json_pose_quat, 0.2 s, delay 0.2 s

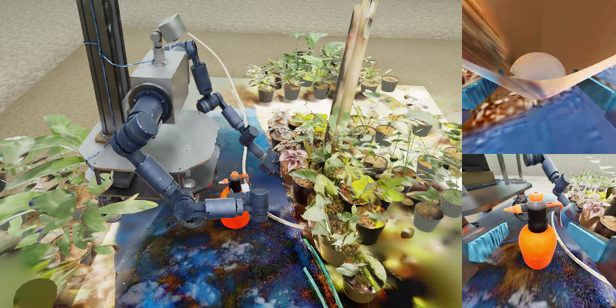R 356 -176 272, -30 89 -34, 95 32 0, 81. L 570 276 25, 78 -19 -59, -23 -97 1, 92. Camera 461 -1558 1410, -9 82 -56, 99 11 0
{"right": {"position": [0.356, -0.176, 0.272], "rotation": [0.465, -0.480, -0.664, -0.335], "gripper": 0.081}, "left": {"position": [0.570, 0.276, 0.025], "rotation": [0.055, 0.887, -0.100, 0.448], "gripper": 0.092}}

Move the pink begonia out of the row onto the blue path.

{"right": {"position": [0.354, -0.172, 0.272], "rotation": [0.468, -0.478, -0.663, -0.337], "gripper": 0.080}, "left": {"position": [0.559, 0.277, 0.071], "rotation": [0.055, 0.887, -0.098, 0.448], "gripper": 0.060}}
